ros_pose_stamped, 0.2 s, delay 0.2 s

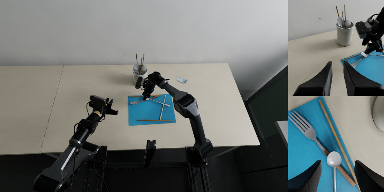R 404 -3 73, 10 16 -98, 93 -36 3, 53. L 247 214 246, 86 -31 -42, -34 -94 0, 18. Camera -188 39 1046, 51 -2 -86, 0 -100 2
right_pose: {position: {x: 0.4043, y: -0.0030, z: 0.0730}, orientation: {x: -0.821, y: -0.563, z: -0.087, w: 0.039}}
right_gripper: {position: 0.0531}
left_pose: {position: {x: 0.2470, y: 0.2141, z: 0.2455}, orientation: {x: 0.829, y: -0.143, z: 0.532, w: 0.094}}
left_gripper: {position: 0.0184}

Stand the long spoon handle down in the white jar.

right_pose: {position: {x: 0.3969, y: -0.0040, z: 0.0617}, orientation: {x: -0.812, y: -0.580, z: -0.053, w: 0.038}}
right_gripper: {position: 0.0543}
left_pose: {position: {x: 0.2472, y: 0.2142, z: 0.2453}, orientation: {x: 0.829, y: -0.144, z: 0.532, w: 0.093}}
left_gripper: {position: 0.0189}
